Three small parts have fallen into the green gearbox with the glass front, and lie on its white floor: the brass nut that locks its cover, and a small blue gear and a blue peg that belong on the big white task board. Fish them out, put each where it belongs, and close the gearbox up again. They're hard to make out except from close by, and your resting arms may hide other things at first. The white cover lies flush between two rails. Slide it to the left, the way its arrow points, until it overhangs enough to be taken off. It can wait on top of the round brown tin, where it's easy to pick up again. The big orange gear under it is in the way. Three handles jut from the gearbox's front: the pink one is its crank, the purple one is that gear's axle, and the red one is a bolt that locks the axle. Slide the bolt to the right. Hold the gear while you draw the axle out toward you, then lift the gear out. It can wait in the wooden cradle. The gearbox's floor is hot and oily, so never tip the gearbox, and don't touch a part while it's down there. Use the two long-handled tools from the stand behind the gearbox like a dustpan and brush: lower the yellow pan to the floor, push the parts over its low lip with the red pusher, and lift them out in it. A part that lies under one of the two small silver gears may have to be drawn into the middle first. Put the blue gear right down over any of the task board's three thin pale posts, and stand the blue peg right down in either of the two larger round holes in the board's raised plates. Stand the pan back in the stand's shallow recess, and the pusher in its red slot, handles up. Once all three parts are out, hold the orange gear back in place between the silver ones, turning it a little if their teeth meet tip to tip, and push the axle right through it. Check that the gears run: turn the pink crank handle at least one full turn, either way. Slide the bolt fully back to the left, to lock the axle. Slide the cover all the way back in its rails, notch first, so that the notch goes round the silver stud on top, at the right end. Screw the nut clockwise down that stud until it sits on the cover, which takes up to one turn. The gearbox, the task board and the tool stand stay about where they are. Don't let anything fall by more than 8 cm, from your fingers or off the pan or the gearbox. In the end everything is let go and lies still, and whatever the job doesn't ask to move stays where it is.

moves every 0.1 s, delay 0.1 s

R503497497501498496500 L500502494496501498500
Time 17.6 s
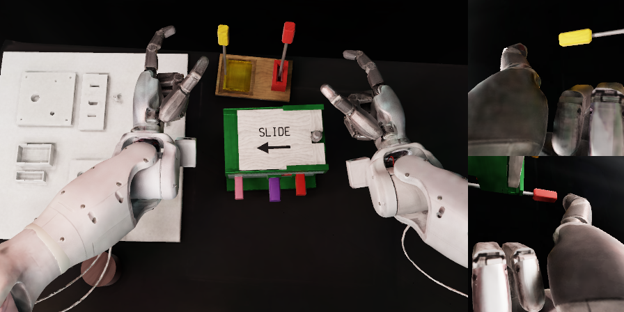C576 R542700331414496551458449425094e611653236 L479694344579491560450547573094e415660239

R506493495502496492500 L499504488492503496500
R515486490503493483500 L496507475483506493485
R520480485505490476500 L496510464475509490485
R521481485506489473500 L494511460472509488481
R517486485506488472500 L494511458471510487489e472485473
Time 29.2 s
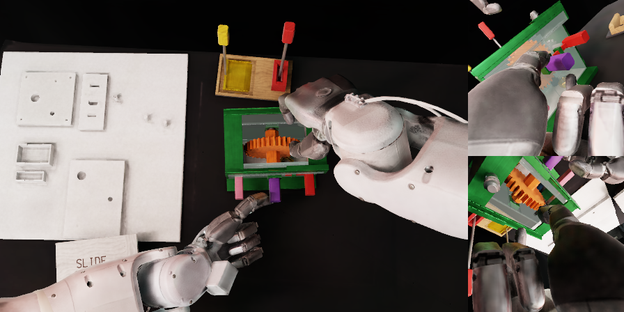C576 R522686309493600494509494401028e594602250 L510721285585475546528596500035e407664228

R487525502504494495500e473502512
R492525500501498498500e478502509
R494520500
R497511500
R499503500
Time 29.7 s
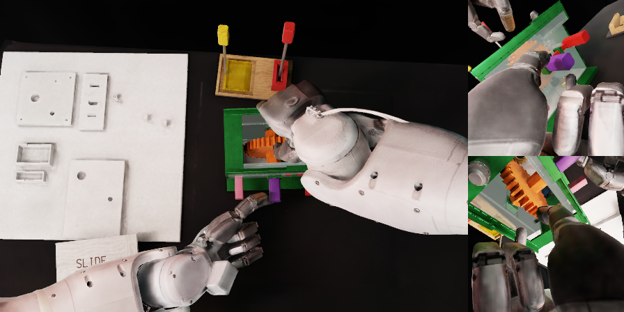C576 R517696310500600498516498401027e583603255 L510721285585475546528596500035e407664228

hold
hold
R500506500 L504500502
R500511500501500500500 L508501505
R501518499 L510501507
R501522499501501500500e486504505 L510500507
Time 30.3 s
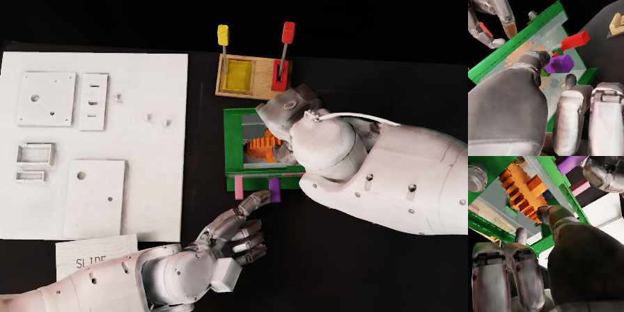C576 R517700310500600499516499401027e582605256 L513721287585475546528596500035e408665229

R500518499e485500504 L506500503
R499511499
R500506499500500500480 L500500500500500499470
R500502500500500500480 L500500500500500499470
R500500500500500500494 L500500499500500500491
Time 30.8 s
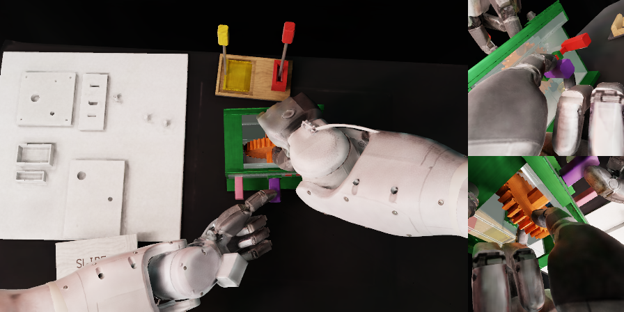C576 R517706309500600500515500401014e578606257 L514721288585474546529596500019e410666230

R500500500500500500494 L500500499500500500491
R500500500500500500494 L500500500500500500491
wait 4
L500500492
L501500484
L501500477
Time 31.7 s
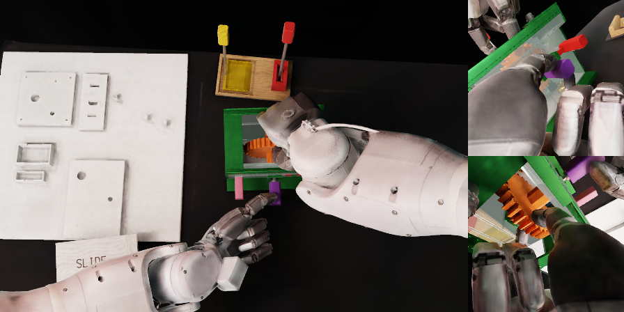C576 R517706309500600500515500401014e578606257 L515721286585474546529596500018e410666229

L500500474
L500500473
L500500473
L500500476
L500500480
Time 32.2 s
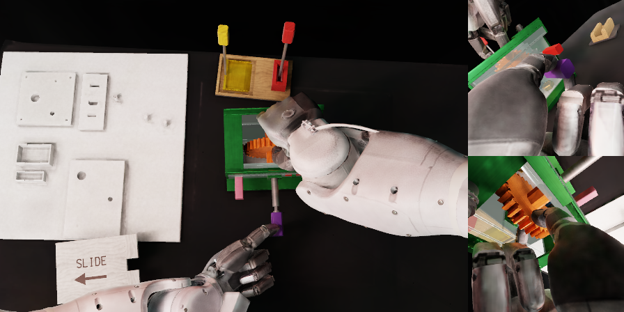C576 R517706309500600500515500401014e578606257 L515721272585474546529596500018e407667225

L500500490
L500501498e499503495
Le499503496
hold
hold
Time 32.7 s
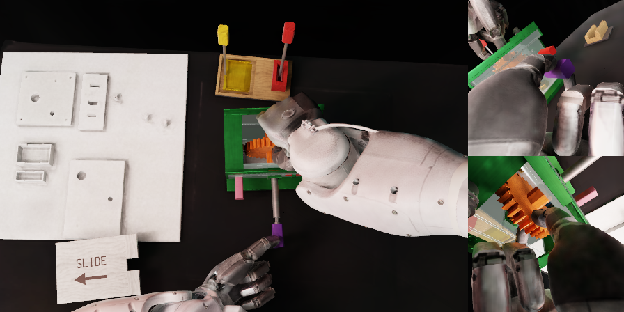C576 R517706309500600500515500401014e578606257 L515721268585474546529596500018e406668223

hold
R500494500 L499500500500500500522
R500488500 L499500500500500500522
R500483500 L500500500500500500515
R499480500e495479494
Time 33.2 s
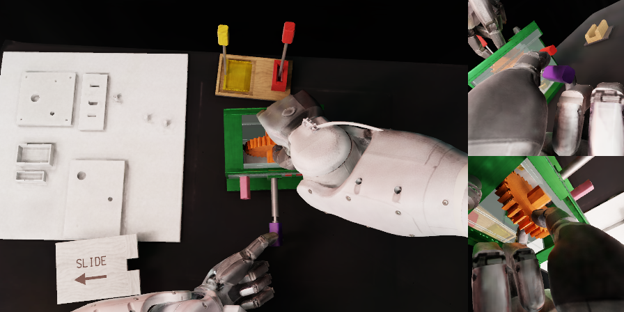C576 R517703309500600500515500401014e578603256 L515721268585475546529596500034e406667223

R499471501e494472490 L493500499
R499463501 L485500499e489496488
R500452500 L475495503e483488485
R499442500 L468490506
R501449501e502468478 L467476515
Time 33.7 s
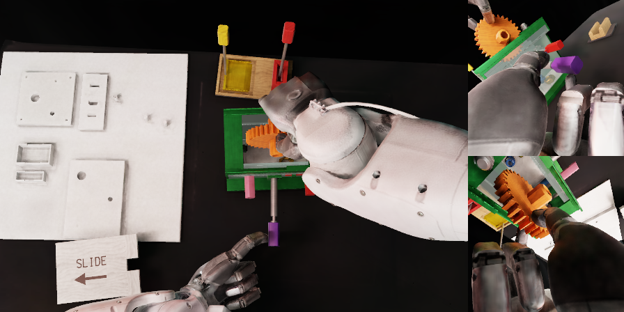C576 R517683309501600499515499401014e580591250 L507719269585475546529596500035e401664218

R504459500e500472480 L467466522
R516477497 L466461525
R528491495 L466459525
R544501492 L467461524
R555505490 L469463523
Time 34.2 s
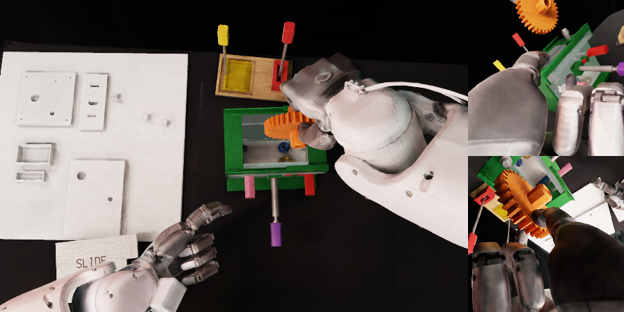C576 R526669308501600500516499401014e586581240 L490701280585475546529596500035e391648211

R558507489 L478474516
R558507490 L486484510
R556512490500498501490 L495493507502503503500
R555518490500496501490e540519477 L502498506505506506500
R553524490500494501490e538524481 L508500509510511512500
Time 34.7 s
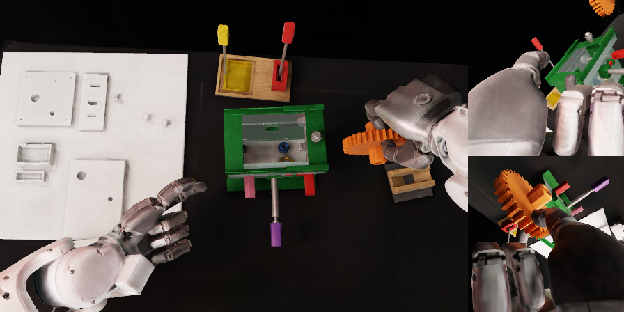C576 R557675302501600500518500402014e605583229 L482691287587476543526597501036e388642207

R552529491499493501490 L511500512514516518500
R546530492499493500490 L512500515516519520500
R542530492500494500490 L513500516517520521500
R526533495500496501490e511521502 L514499515517520521500
R513538498e505522512 L514499515517520521500
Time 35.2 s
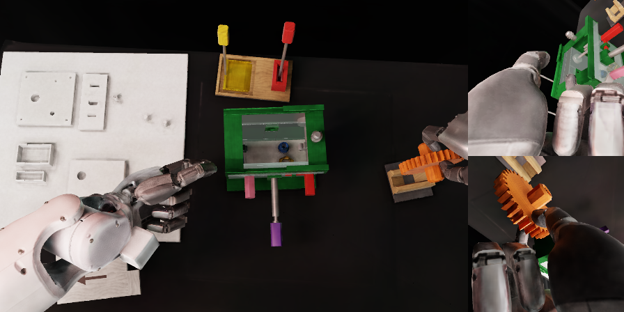C576 R581691298501600499530499405014e618593223 L488692294600503509495597525036e391643217

R505531499 L514500515517520521500
R501522499 L514500514516520521500
R499511500 L514499514516520522500
R499503500 L514499515517520522500e520476533
L515500515517520521500e522470533
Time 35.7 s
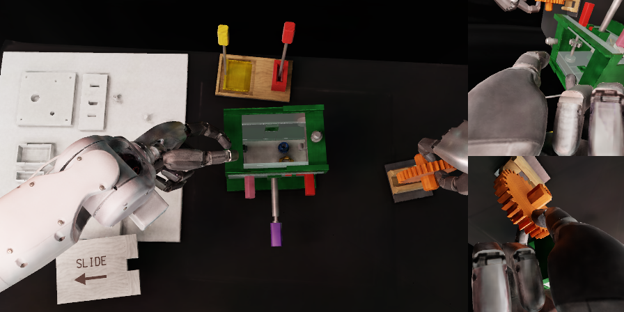C576 R584703298500600499530499405014e619600228 L495691302587545480474577559036e399639231

L515498516518521521500
L514500514517521522500
L514500514516520522500
L515500514517520521500e533466524
L514500514517520521500e537461521
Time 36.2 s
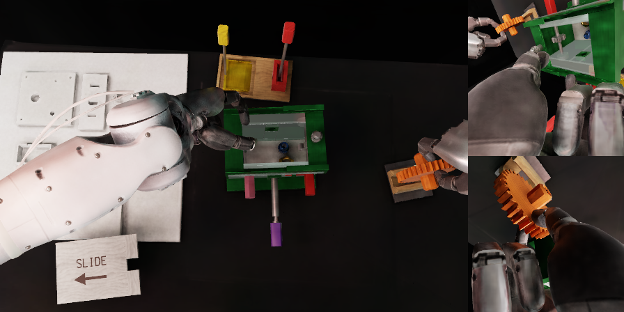C576 R583702298500600499530499405014e619600228 L502691311551582473479542588036e413627246

L514498516517520522500
L514500514517521522500
L514500513516520521500
L513500513515518520500e540474509
L510500509511513514500e533477505
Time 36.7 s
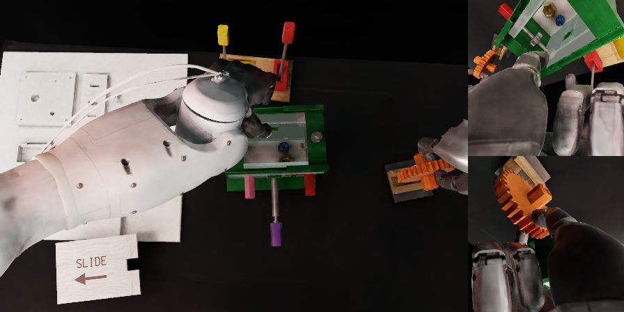C576 R583702298500600499530499405014e619600228 L510691318507599491504508600036e430613254

L507499506507509509500
L503500503503504504500
hold
hold
hold
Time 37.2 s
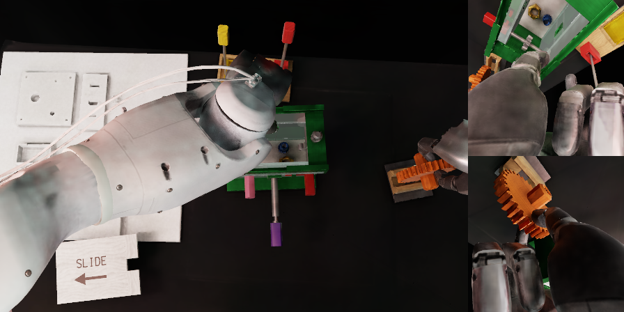C576 R583702298500600499530499405014e618600228 L513691320495600500514501599036e438608255

R500508501 L492497502
R500516502499501500490 L485494504
R500521501 L471488508
R500522501499501500490 L460483512e479485487
R500517500 L461482524499499493500e479493489
R500512499 L467484533499499487500
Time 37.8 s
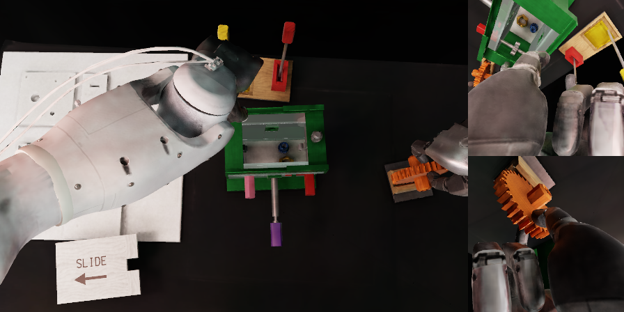C576 R584711299500600498529498404014e617604233 L499685325497600500514501599036e432605252

R500506500500500500518 L473489544498498481500
R500502500500500499518 L480492552497497476500
R500501499500500500513 L485496550496498476505
L488498547497498477505
R500492499 L498507530498499485500
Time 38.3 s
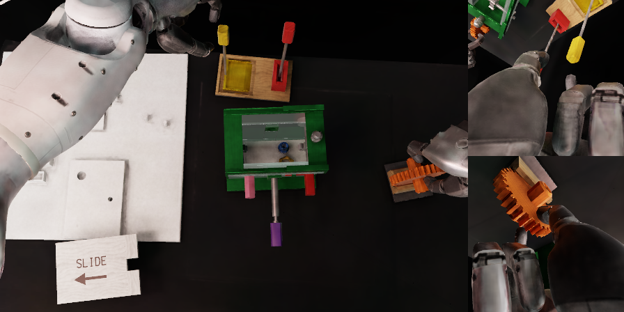C576 R583713299500600498529498404027e616605234 L487679350535593496511500599038e430617255

R500483500 L506516514498500492500
R498468501 L510517504499500496500
R497457502 L511517499
R484460513499501501500 L506509499
R472467521499503503500 L502503500
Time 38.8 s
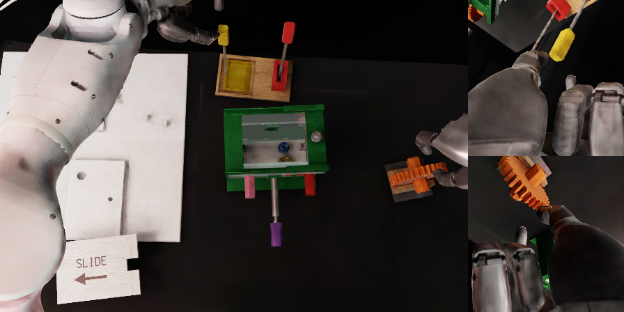C576 R581699301500600498529498404027e617599229 L489686356546589495510500599039e438629259

R462473528500503504506
R457478534500503504506
R455480534499503504507
R455480534499503504505
R457482533499503504505
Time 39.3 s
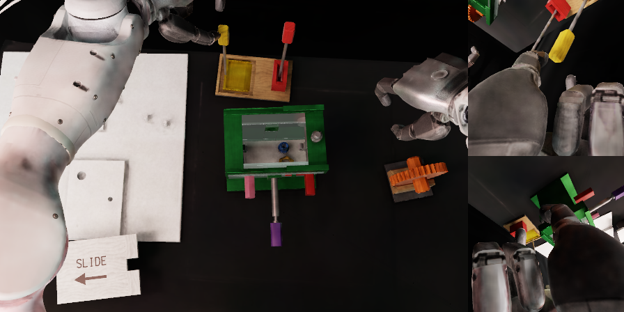C576 R561685317492600497523499403034e607595238 L489686356546589495510500599039e438630259

R458483531499503503500
R470488521499502502500
R481493513499501502500
R492497506
R498500500
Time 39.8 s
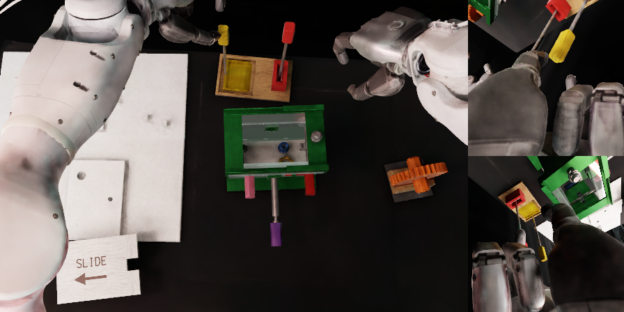C576 R545678329487599497519499402038e596597247 L490686356546589495510500599039e438630259

R500501499
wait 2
R497498505500502504500
R494496510499505508500
R488492521499510518500
R483489531499513525500
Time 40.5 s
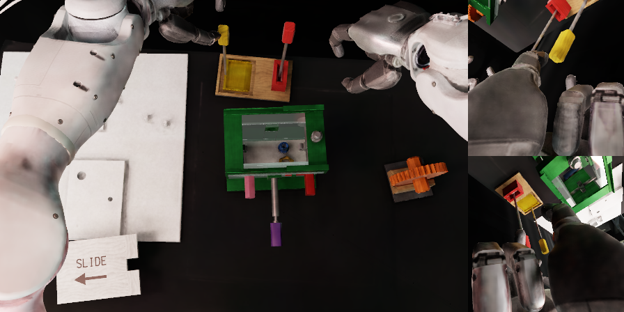C576 R543677333476597497513500401038e595599248 L490686356546589495510500599039e438630259

R482489534499515527500
R480489533499515528500
R480499524499510520500
R480510515499506511500
R482514508500503505500
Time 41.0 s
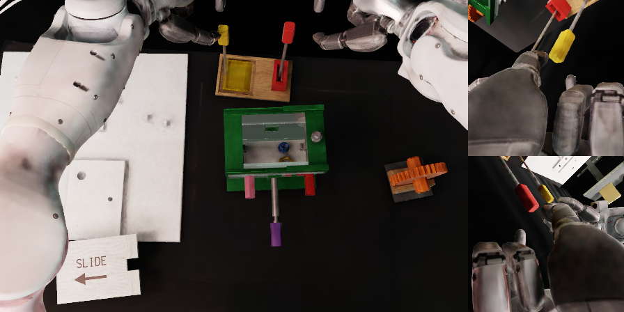C576 R534674347438578505490498401038e594612253 L490686356546589495510500599039e438630259

R486516503
R492509501
R498502500
hold
hold
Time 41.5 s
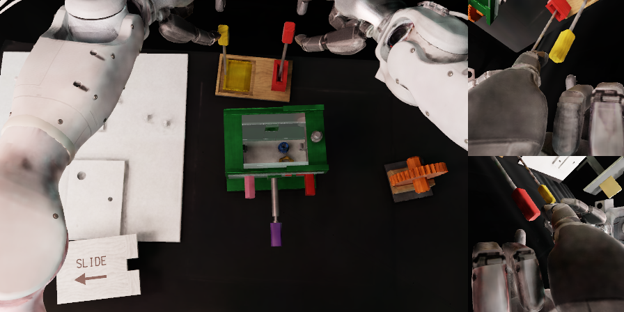C576 R529679349436577506488498401038e590617256 L490686356546589495510500599039e439630259

R494506501500498500500 L505507498500501500500
R488513502500496500500 L509515496500503500500
R485516500499496500500 L510518496
R487515500 L510516497
R493509500500499500460 L505509499500500501460
R498502500500500500460 L501503500500500501460
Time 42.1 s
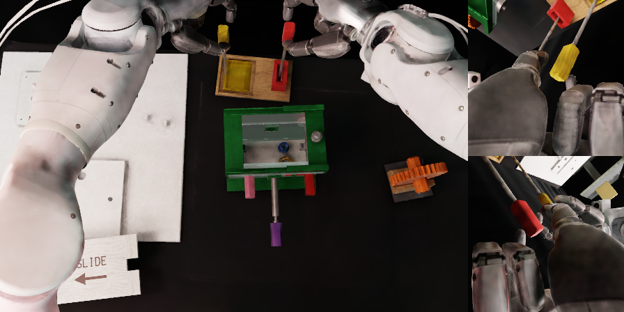C576 R524685350436577503492498400026e586621258 L494693354546589494513501599028e441634259

R500499500500500500488 L499500500500500500487
R499500499500500500488 L500500500500500500486
R499500500500500500488 L500500500500500500486
R500493500 L500493500
R500485499 L499485500
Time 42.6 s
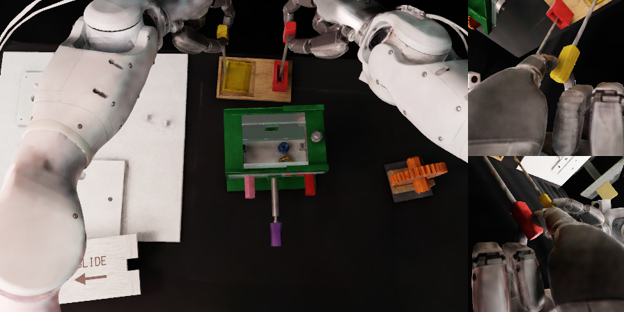C576 R523685350436577503492498400014e585621258 L494693354545589493513501599016e441633259

R500477500 L498466501
R500472501 L499452501
R500459501 L499443502
R500448500 L499441501
R500442500 L498442500
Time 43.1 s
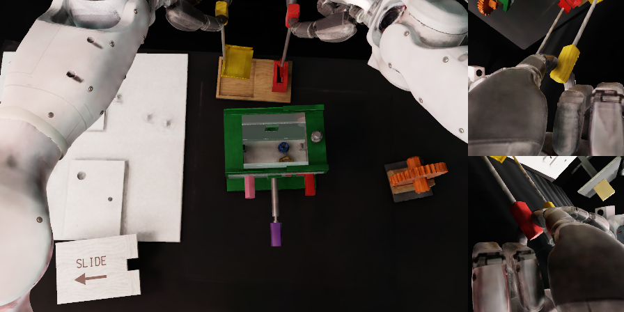C576 R523669349436577503492498400014e588612256 L494672354545589493513501599016e437621258

R500440501 L498445499
R499448496 L498458489500499500490
R498458490 L497471479500498500490
R494477475500498500490 L493485464501496500490
R490490462 L491495453501494500490
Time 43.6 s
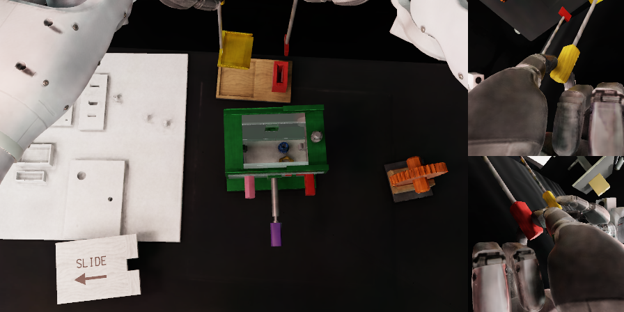C576 R522643345436577502493498400014e592600250 L493651347545589494511501599016e428608251

R489499452500498500490 L489499447500494499490
R486502444501496500490 L490501444500494499490
R487504444501497500490 L491501447501494499490
R487504447500497500490 L491501450501494499490
R491507463 L494501465500496500490
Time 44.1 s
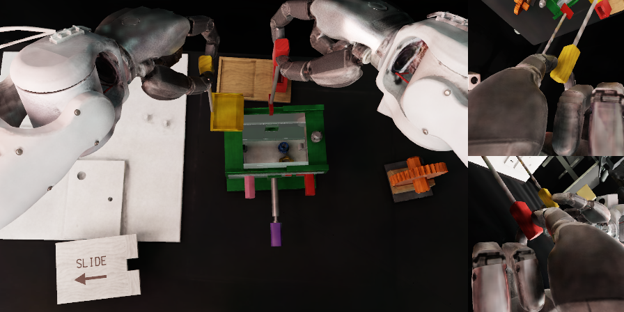C576 R515643318436577499499498400014e603594241 L489652318546589499501501600016e406604234

R494510476 L496500479
R497514489 L498499491
R499517498 L499499498
R499511500
R499503499
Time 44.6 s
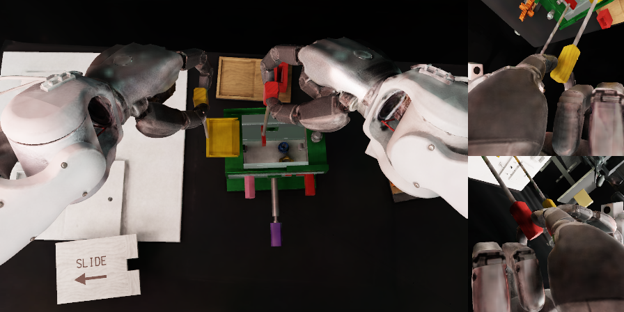C576 R512650309436577498500498400014e606594239 L488652310546589500498501600016e400605227

hold
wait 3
R499508498502500500490
R499516495503501500490
R498525491504503500490
R498530489505503501490
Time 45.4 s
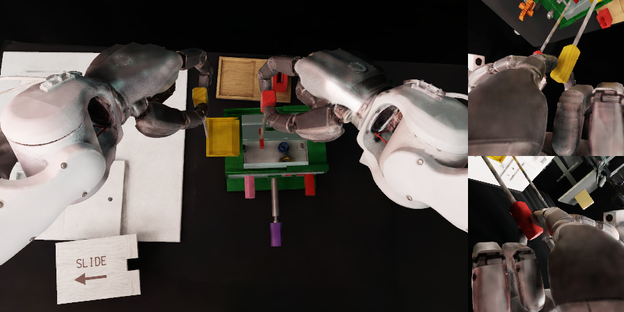C576 R512655308436577502499501400014e605596240 L488652310546589500498501600016e400605227

R499532487505502501490
R501531487505502501490
R502530487505501502490
R503530487506500503490
R505527488505499506490
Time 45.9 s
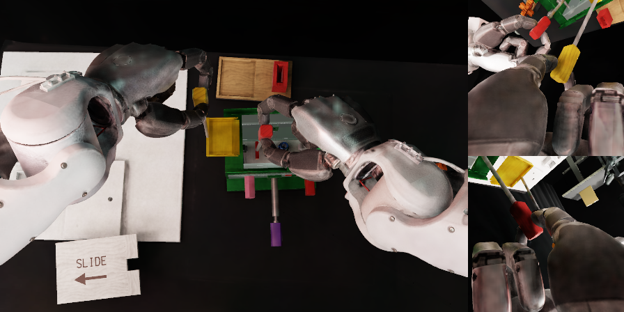C576 R512671301434574512496512401014e606602242 L488652310546589500498501600016e400605227

R507523489504498508490
R511516494502498514490
R513511497501497519490
R509512500500498514490
R503514502500499508490e508531496
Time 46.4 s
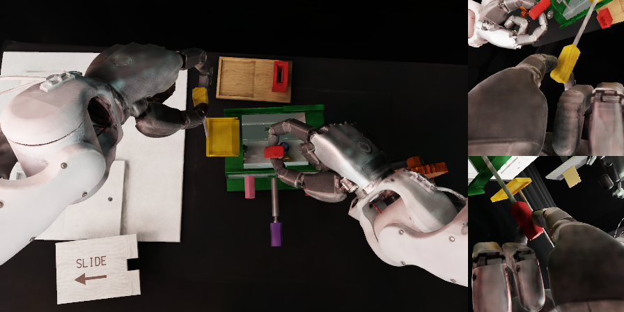C576 R516681297418556512497516401014e611616242 L488652310546589500498501600016e400605227

R497514502500500503490e502525500
R495517502
R494512502
R495509502
R497505501
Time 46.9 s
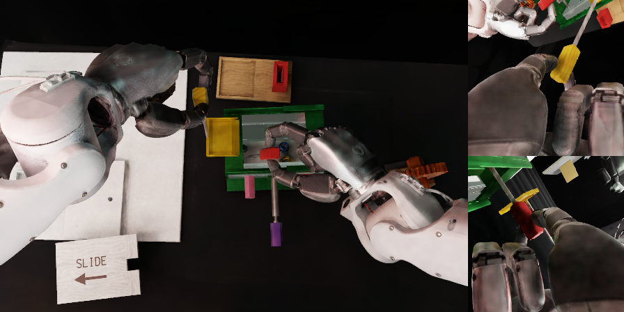C576 R515688299416552512496516401014e611625243 L488652310546589500498501600016e400605227

Re502505498
Re503504497
hold
hold
hold
